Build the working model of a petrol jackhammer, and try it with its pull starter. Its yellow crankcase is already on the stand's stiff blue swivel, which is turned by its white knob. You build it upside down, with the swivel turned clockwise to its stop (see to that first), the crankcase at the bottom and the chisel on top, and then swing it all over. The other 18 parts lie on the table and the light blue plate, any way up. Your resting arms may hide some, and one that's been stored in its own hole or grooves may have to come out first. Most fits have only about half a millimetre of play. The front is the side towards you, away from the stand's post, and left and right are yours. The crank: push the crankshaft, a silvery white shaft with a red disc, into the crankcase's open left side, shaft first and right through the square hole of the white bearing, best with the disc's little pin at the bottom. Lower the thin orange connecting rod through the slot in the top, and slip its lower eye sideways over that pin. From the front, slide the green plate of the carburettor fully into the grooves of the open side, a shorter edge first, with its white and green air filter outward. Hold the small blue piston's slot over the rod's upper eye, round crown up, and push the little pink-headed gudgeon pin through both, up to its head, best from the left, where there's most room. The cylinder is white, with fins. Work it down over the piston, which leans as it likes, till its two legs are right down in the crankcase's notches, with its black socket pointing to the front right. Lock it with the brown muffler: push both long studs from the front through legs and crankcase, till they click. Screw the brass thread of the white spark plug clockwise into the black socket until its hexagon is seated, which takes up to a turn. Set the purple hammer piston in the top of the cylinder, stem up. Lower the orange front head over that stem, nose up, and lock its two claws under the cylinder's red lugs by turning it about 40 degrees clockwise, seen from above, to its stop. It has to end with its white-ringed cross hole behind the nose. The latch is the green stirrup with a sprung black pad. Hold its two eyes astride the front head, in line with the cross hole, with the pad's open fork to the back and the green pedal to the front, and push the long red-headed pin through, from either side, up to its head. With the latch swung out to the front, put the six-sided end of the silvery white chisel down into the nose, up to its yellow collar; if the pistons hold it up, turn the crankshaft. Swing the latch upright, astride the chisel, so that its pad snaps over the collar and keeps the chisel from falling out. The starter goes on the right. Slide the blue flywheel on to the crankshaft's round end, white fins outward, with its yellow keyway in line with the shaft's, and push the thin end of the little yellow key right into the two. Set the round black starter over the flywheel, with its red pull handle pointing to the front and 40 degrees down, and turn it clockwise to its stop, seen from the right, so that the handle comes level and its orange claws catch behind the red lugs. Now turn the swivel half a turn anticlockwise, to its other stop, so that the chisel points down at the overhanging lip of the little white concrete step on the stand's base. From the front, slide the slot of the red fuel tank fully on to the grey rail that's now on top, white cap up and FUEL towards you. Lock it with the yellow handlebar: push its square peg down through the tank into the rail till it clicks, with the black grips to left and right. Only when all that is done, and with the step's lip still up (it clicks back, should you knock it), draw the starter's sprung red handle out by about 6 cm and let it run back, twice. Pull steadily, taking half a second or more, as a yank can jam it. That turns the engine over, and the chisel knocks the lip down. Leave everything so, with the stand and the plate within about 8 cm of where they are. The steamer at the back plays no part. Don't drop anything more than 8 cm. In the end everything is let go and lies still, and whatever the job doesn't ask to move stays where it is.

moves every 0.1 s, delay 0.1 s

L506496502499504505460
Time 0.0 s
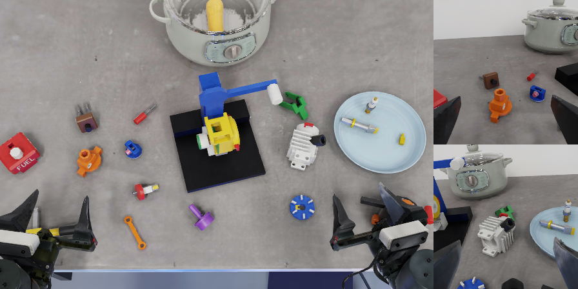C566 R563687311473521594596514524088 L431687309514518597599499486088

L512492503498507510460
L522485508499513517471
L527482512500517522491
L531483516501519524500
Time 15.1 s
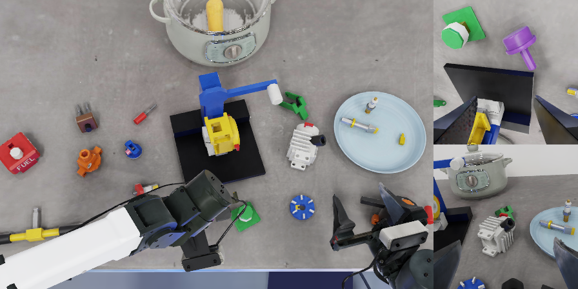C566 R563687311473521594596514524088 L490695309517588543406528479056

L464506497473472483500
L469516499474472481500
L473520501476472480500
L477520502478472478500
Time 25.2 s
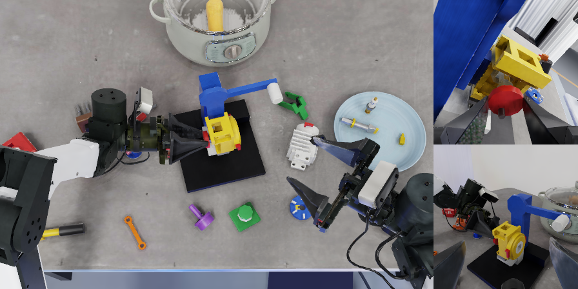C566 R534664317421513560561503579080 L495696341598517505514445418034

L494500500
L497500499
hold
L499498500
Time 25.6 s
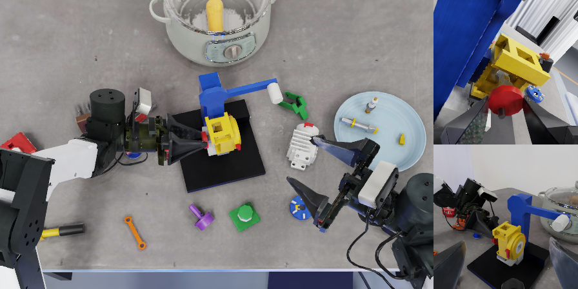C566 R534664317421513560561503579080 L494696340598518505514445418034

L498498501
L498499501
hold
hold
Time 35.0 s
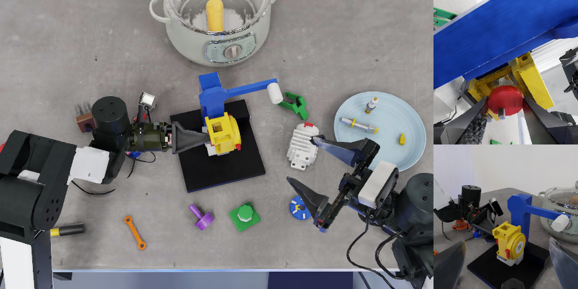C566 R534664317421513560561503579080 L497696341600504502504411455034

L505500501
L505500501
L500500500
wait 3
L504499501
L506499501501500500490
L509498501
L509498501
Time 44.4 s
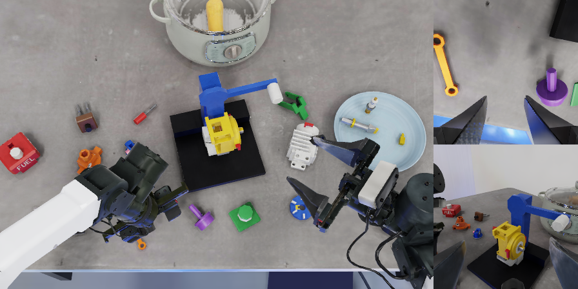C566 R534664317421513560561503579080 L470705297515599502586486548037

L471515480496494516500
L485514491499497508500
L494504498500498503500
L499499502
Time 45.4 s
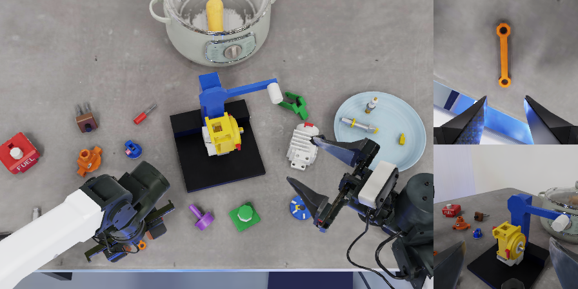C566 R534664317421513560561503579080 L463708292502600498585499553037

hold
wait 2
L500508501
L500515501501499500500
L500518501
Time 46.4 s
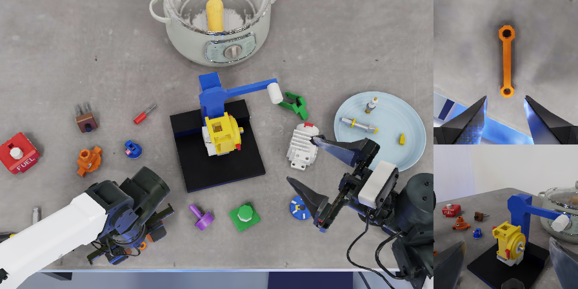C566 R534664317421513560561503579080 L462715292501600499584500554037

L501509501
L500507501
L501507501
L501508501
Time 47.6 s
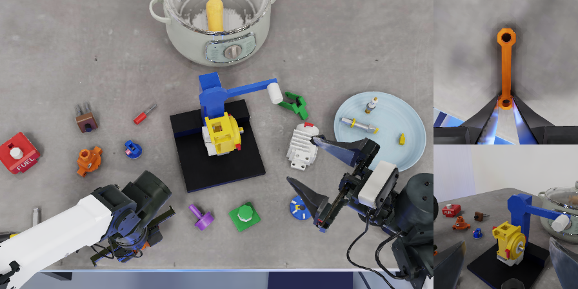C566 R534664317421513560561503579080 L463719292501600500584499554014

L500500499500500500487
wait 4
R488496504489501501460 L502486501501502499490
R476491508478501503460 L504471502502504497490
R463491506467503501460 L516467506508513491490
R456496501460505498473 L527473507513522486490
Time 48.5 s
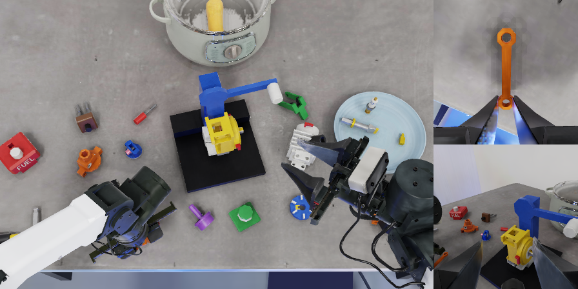C566 R527660319420521556560516579040 L464712294505600504586494551014

R455498489460507492485 L535477508517528483490
R459501480461508488495 L537477510520529482490
R467501469467509484500 L536475509521529483490
R474501464472510481500 L536472508523529483490
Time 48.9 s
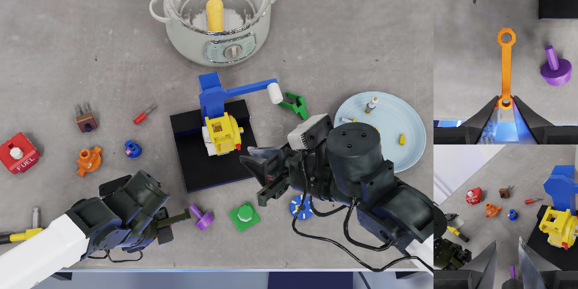C566 R507656312428556541568544559020 L476702297530593521593467513014

R486503468481508483500 L535468505524528484490
R494502476488507486500 L534465504526527484490
R501504488493505492500 L532462501527526485490
R502503497497503496500 L530459499528526485490
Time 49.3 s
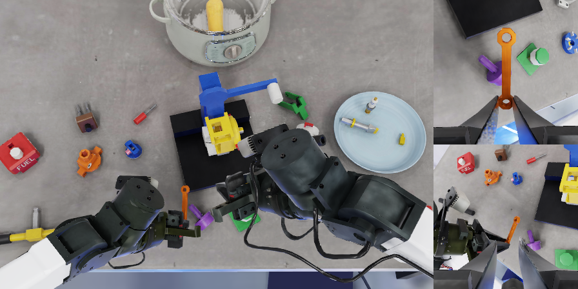C566 R502655302441573534578541547020 L487692298554577534584454471014

R503503501 L527458497528524486490
R501502502 L524458495528522487490
R501502502 L519466495523517490490
R501501501 L514473496517512492490
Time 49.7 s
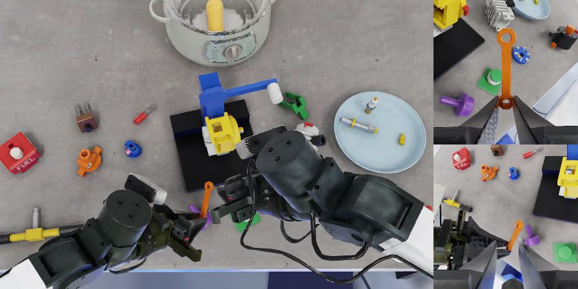C566 R503655302442574534579541546020 L495679296573557539566458437014

L508484497509507495490
L505490499505504497490
L504494499502502498490
L503495499502502498490
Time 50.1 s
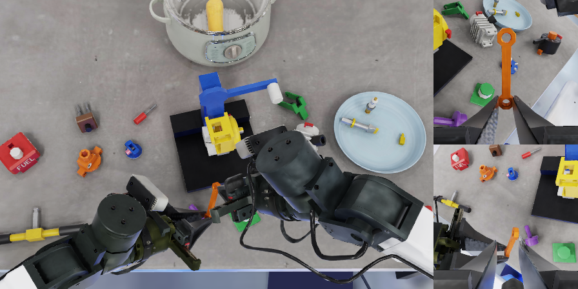C566 R503655302443575534580540545020 L496676296576553539562461432014

L503495500502501498490
L503494501502501498490
L502495500
L501497500
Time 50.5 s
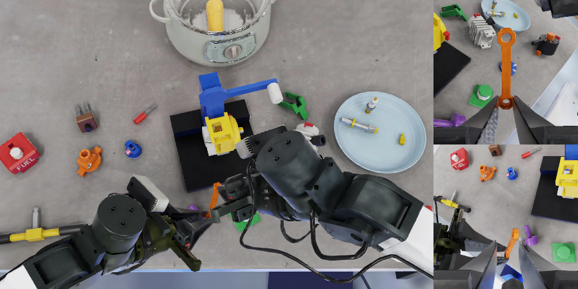C566 R503655302443575534580540545020 L497675296576551539561462431014

L501498500
hold
hold
hold
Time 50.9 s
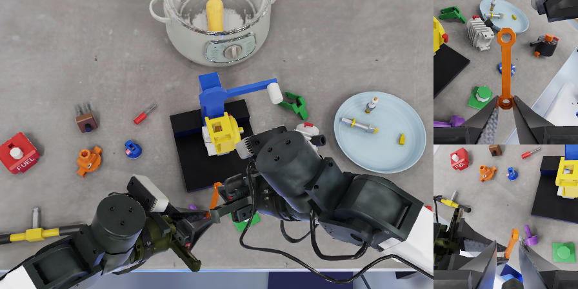C566 R503655302443575534580540545020 L497675296577551539561462430014

R498506502500501501500
R497510503500502502500
R497510503500502503500
R496506504
R495504505
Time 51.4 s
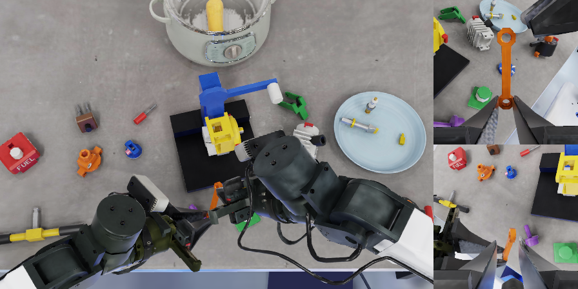C566 R502659302443574535580541544020 L497675296577551539561462430014

R495505505
R495505504
R495504503
R495504503
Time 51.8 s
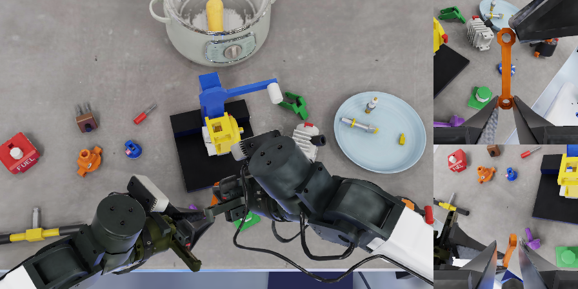C566 R500661304442573535580542544020 L497675296577551539561462430014

R497504502
R498502502
R499500501500500500480
R499500501500500500480
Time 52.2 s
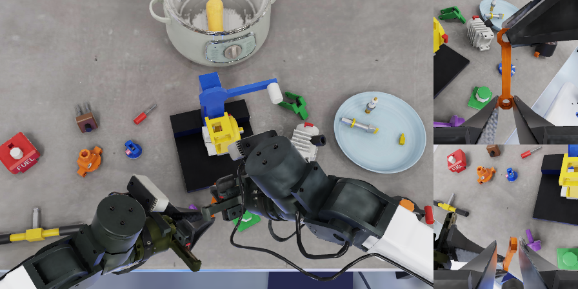C566 R500662304443574536580541543014 L497675296577551539561462431014

R497498499500499502492
R496498498500498502494
R496498498500498502495
R496498498500498502495
R496498498
R496498498
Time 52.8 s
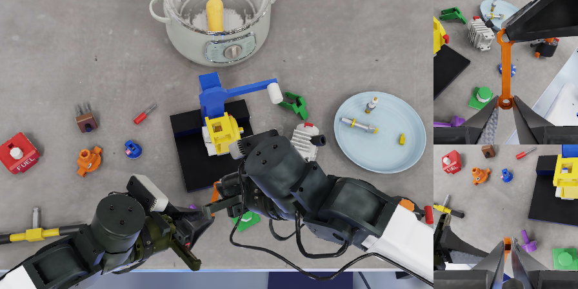C566 R501662305444574537581540542006 L497675296577551539561462431014

R496498498
R497498498
R497498498
R497498498
R497498498
R498499498
R498499498 L501500499499501499514
R498499498 L501500499499501499510
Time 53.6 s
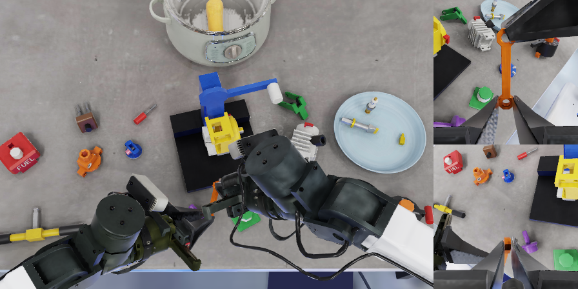C566 R500662304442573536580541544006 L497675296577551539561462430016

L494496497500500500507
R511505508501506495495 L486494498
R511506508501506495495 L484494497
R508504506501504496495 L489498499
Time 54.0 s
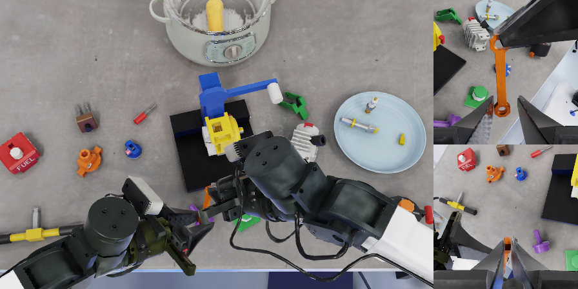C566 R498661303439572533577544546006 L495672294578549538559460430024

R505503504501503497495 L491498499
R503502502 L491499499
L490497499
L491498499
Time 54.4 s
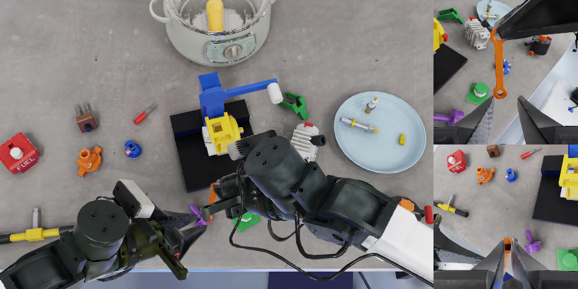C566 R500662304442573536580541544006 L493671292578550538559461430024

L491498498
L491498499
L492499500
L495500501
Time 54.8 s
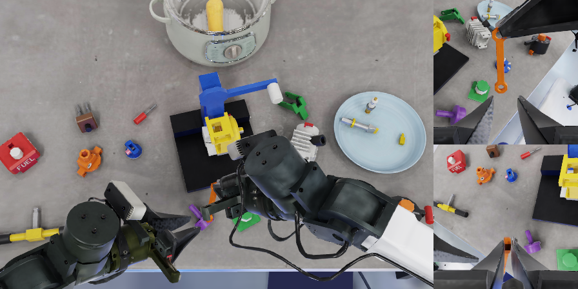C566 R500662304442573536580541544006 L490669291578550538559461430024

L497501501
L497501501
L497502501
L497502502
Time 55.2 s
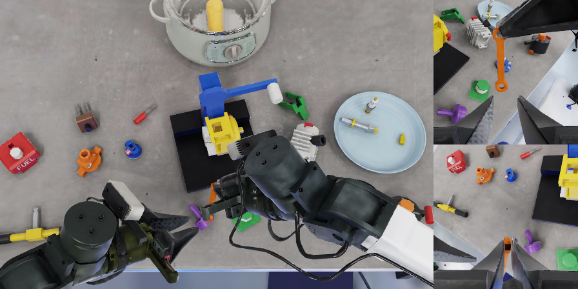C566 R500662304442573536580541544005 L490669291578550538559461430024

L498501502
L499501501
hold
hold
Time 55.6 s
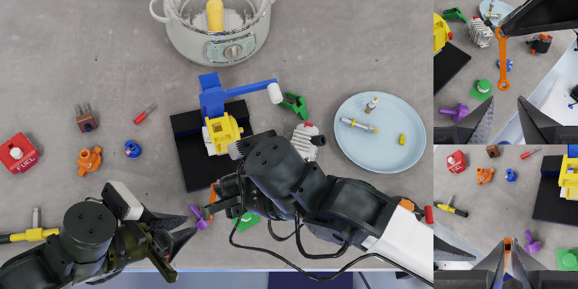C566 R500662304442573536580541544006 L490670292577550538560461430024

hold
hold
R497501516507502498495 L493495502502500498540
R495503533514505495495 L486489503504501497540
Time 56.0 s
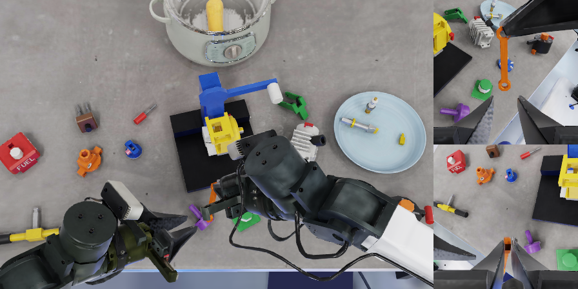C566 R500662305443573537580541544005 L489669292577550539560462430030

R494502551521508492495 L484490519510501494540
R494499560525510491495 L486494534515500492524
R498497563527511489495 L483495541521499492512
R502495562527512488495 L480490540526500492500
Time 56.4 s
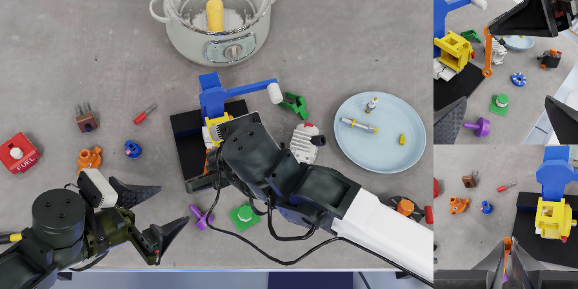C566 R497664322455567559588521542005 L482667301578539548561467428078

R507497556525513488495 L475489534528500495500
R509501550523513488495 L471490528528500498500
R507508530515509492495 L477492518523500500500
R504514512507504496495 L484493510517501501500
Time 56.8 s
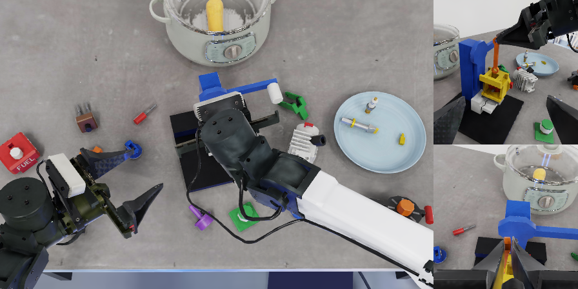C566 R499666343477550583596495529005 L469665316577517562564491424080

R500509502 L493495503510502500500
R499504501 L499498499504502500500
L501500498
L501500498
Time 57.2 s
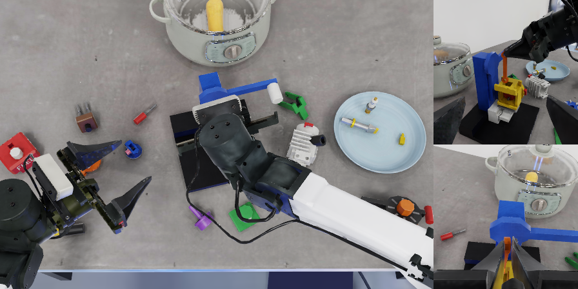C566 R500668343478549584596494528005 L467664317577513563564498423080

L502501498
L502501498
hold
hold
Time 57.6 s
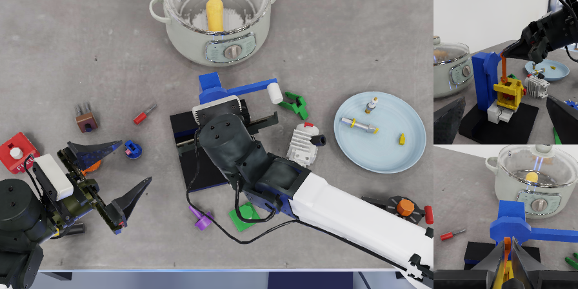C566 R500668343478549584596494528005 L467664317577513562563498422080

hold
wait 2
R500503500
R500506499
R500506499
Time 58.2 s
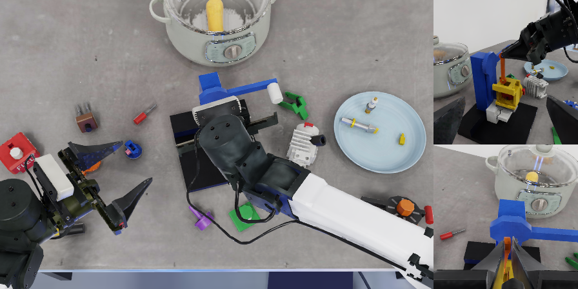C566 R500669343478549585596494528005 L467664316577513562563498422080

R500505500
R500506500
R500500500500500500495
hold
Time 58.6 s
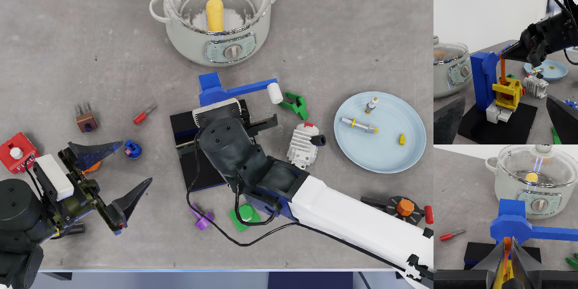C566 R500669343478547585596494528005 L467664316577513562563498422080

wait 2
R500499500
R500497500
R500499500
R500502500499499500495
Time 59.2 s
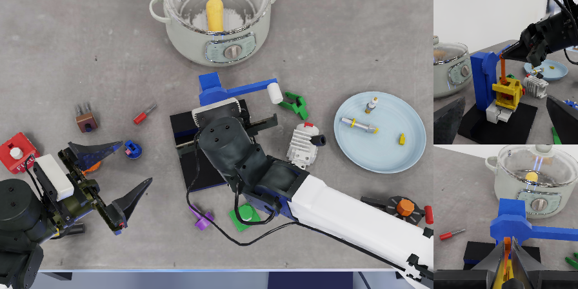C566 R500669343478548585596494528005 L467664316577513562563498422080

hold
hold
hold
hold
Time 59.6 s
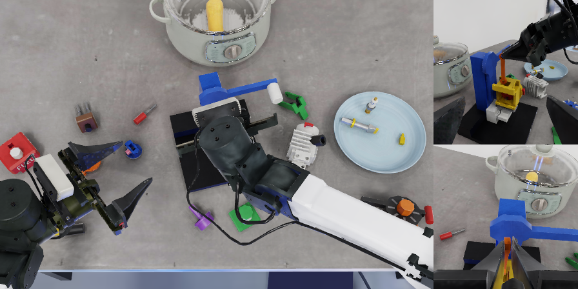C566 R500669343478548585596494529005 L467664316577513562563498422080

hold
hold
R500498497500503500495
R501496494501507500495
R501496495501506500495
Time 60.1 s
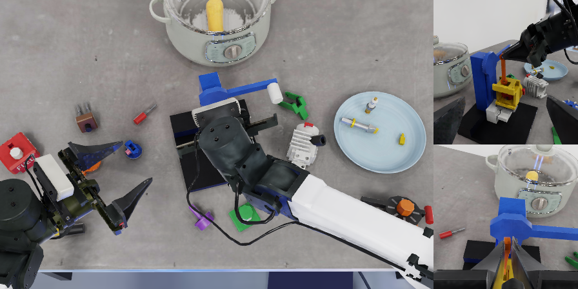C566 R500669342480549585596493527005 L467664316577513562563498422080

R501496498501504501495
R501496500
R500496500
R499496500
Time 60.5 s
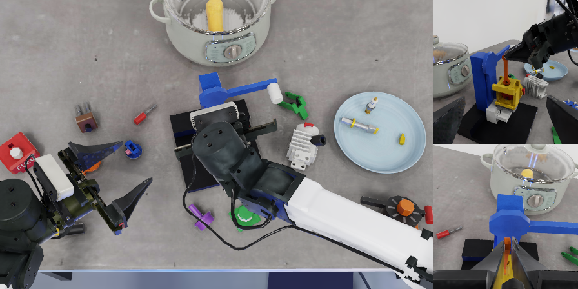C566 R500669341482549585597493524005 L467664316577513562563498422080

R499496500
R499497500
hold
hold
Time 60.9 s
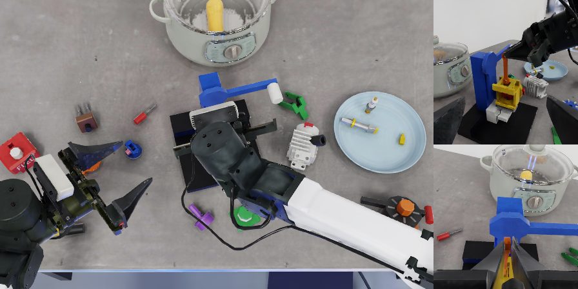C566 R500668342483548586597493523005 L467664316577513562563498422080

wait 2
R500501501
hold
R500502501
R500502501
R500504501
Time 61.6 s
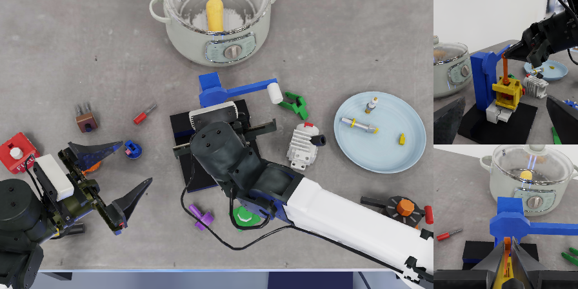C566 R500668342483548586597493523005 L467664316577513562563498422080

R501505500
R501507500
R501508501
R501509501
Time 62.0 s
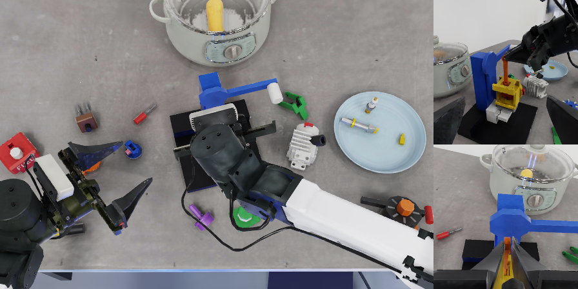C566 R500670341483548586597493523005 L467664316577513562563498422080

R501509501
R500509501
R500509501
R501509501
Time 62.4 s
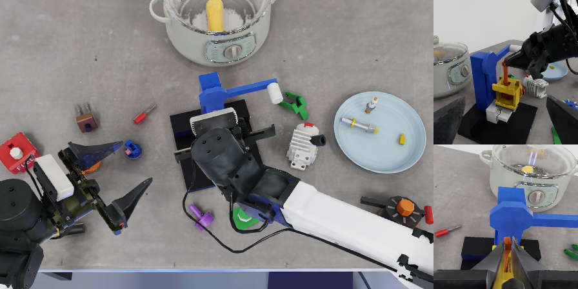C566 R500673341483548586597493523005 L467664316577513562563498422080

R501506501
R500506501
R499507501500500502495
R499509501
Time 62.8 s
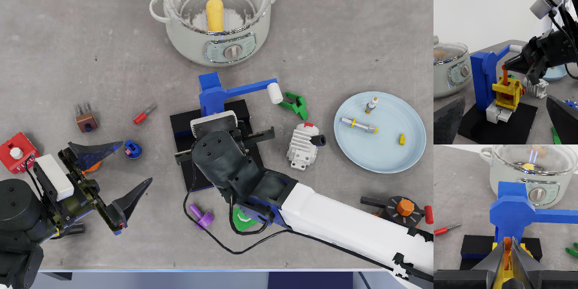C566 R500676341483548586597493523005 L467664316577513562563498422080

R498509501
R498509501500500502495
R498507500
R499507500
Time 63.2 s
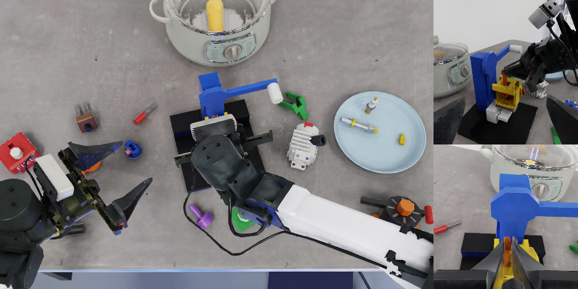C566 R499678342483548586597495523005 L467664316577513562563498422080

R499508500
R499509500
R500509500
R500509500
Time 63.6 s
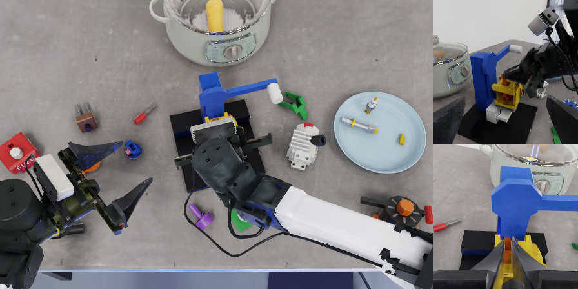C566 R499681342483548586597495523005 L467664316577513562563498422080

R500507500
R500504500
R500502501
R500502501
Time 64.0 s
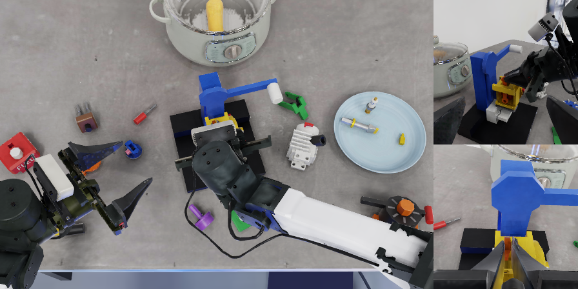C566 R499682342482547586597495523005 L467664316577513562563498422080

R500502500
hold
hold
hold
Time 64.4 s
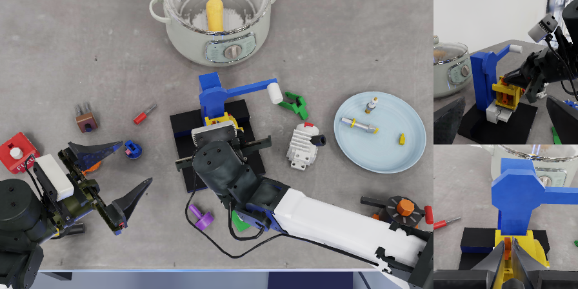C566 R499683342482548586597495523005 L467664316577513562563498422080

hold
R501500500
R502499501501499500495
R502498501
R501497501
R501498500501500499495
R501500500
